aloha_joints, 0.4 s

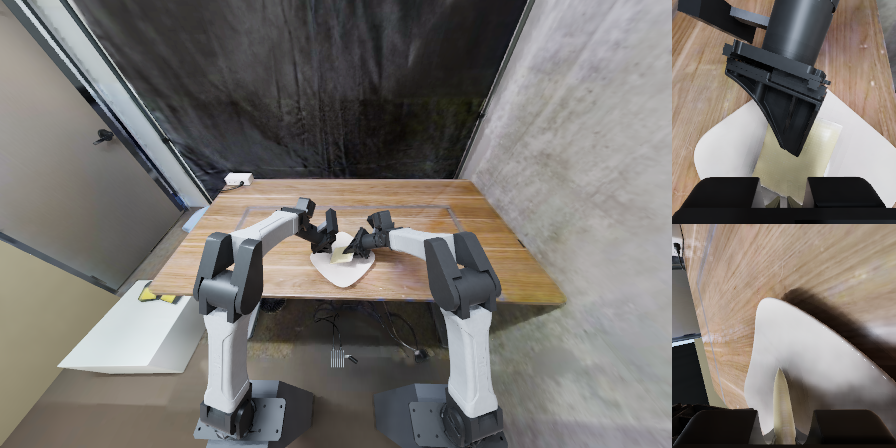R joints 14 130 88 -11 -41 48, 448 2 40, 28 74 -61, -20 -57 -79, 9. L joints -13 126 99 -41 41 63, 454 60 55, 12 -69 -71, -99 -12 -5, 7. Camera 30 15 650, 69 3 -72, 2 -100 -2
[-0.232, 2.201, 1.720, -0.719, 0.709, 1.106, 0.09, 0.246, 2.269, 1.531, -0.196, -0.708, 0.832, 0.12]

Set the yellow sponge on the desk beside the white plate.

[-0.210, 2.105, 1.660, -0.759, 0.694, 1.067, 0.55, 0.239, 2.209, 1.508, -0.223, -0.703, 0.831, 0.12]
